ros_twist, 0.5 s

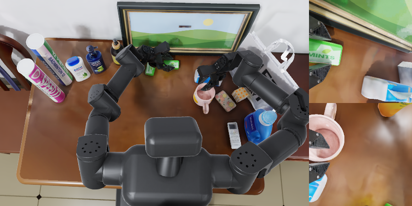R 442 -177 98, -14 33 -93, 92 38 -1, 29. L 584 -28 23, 14 -68 -72, -98 -20 -1, 50. Camera -47 36 1352, 29 1 -96, 4 -100 0

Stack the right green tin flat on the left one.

right_twist: {linear: {x: -0.014, y: -0.083, z: 0.069}, angular: {x: 0.08, y: -0.04, z: -1.35}}
right_gripper: {position: 0.030}
left_twist: {linear: {x: -0.005, y: 0.029, z: 0.068}, angular: {x: -0.01, y: 0.00, z: 0.01}}
left_gripper: {position: 0.031}
